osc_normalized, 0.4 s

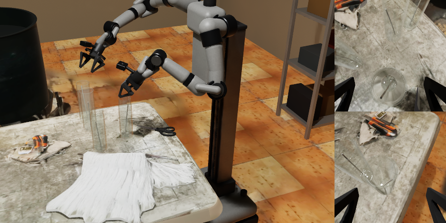R 570 -259 272, 68 29 -67, 40 -91 1, 86. L 477 19 250, 51 -44 -74, -65 -76 0, 89. Base. Camera 1041 1643 1120, -38 -78 -50, -90 43 0

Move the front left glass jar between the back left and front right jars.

[-0.023, -0.052, 0.007, 0.011, -0.017, -0.095, -0.92, -0.009, -0.004, -0.010, -0.006, 0.011, -0.006, -1.00, 0.000, 0.000, 0.000]
